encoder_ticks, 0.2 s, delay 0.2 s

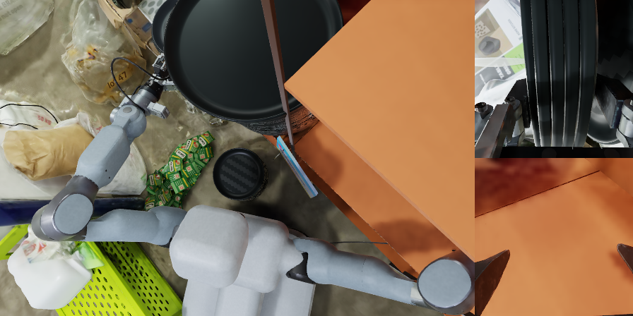R joints -74 -35 31 49 88 -26 -74, 543 -579 817, 70 37 -61, 48 -88 2, 101. L joints 62 64 -11 -118 -51 -13 -22, 580 311 772, 95 -22 -21, -20 4 -98, 49. Camera 149 -186 1667, 12 24 -96, 20 -96 -21
1211,1646,2397,2606,3048,1751,1204,101,2751,2780,1924,701,1468,1901,1794,49

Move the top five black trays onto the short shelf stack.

1211,1646,2397,2606,3048,1751,1204,101,2766,2778,1917,714,1466,1901,1794,5
